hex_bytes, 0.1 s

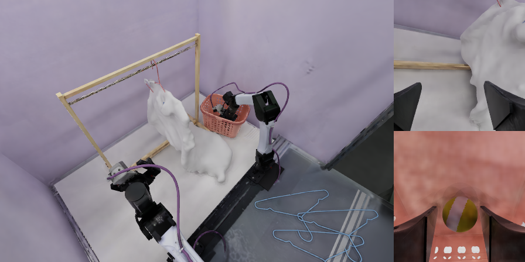R 217 971 850, -21 97 10, 50 2 87, 58. L -218 644 355, -43 10 90, 76 -50 42, 88. Camera 990, 0 77 64, 100 0 0

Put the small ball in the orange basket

8348017167F68277FD565800800800800800800000
